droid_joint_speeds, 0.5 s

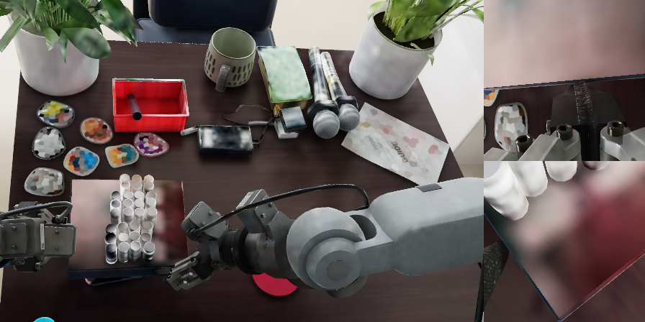R joints 19 60 -77 119 104 -22 43, 388 129 69, 38 51 -77, 79 -61 -1, 90. L joints 116 -5 -65 -118 -11 7 38, 417 289 79, 47 -37 -81, -87 0 -50, 0. Camera 4 217 853, 56 -23 -79, -13 -97 19

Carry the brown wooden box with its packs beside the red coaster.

[0.13, -0.01, 0.02, 0.05, 0.14, -0.01, 0.02, 0.21, -0.06, -0.07, -0.10, -0.04, -0.01, 0.04, 0.17, 1.00]
